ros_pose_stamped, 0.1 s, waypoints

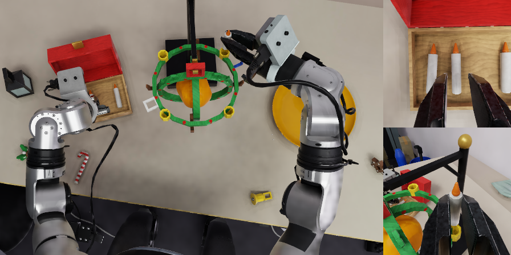R 430 -23 280, 43 88 -19, 90 -44 0, 10. L 338 258 48, 45 20 -87, 42 -91 1, 20. Camera 136 -17 828, 23 5 -97, 19 -98 0
right_pose: {position: {x: 0.4296, y: -0.0232, z: 0.2802}, orientation: {x: -0.654, y: -0.408, z: -0.539, w: 0.338}}
right_gripper: {position: 0.0105}
left_pose: {position: {x: 0.3378, y: 0.2576, z: 0.0479}, orientation: {x: -0.943, y: -0.211, z: -0.251, w: 0.050}}
left_gripper: {position: 0.0203}

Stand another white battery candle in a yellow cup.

right_pose: {position: {x: 0.4292, y: -0.0213, z: 0.2702}, orientation: {x: -0.653, y: -0.408, z: -0.539, w: 0.340}}
right_gripper: {position: 0.0000}
left_pose: {position: {x: 0.3453, y: 0.2611, z: 0.0339}, orientation: {x: -0.944, y: -0.210, z: -0.250, w: 0.053}}
left_gripper: {position: 0.0200}
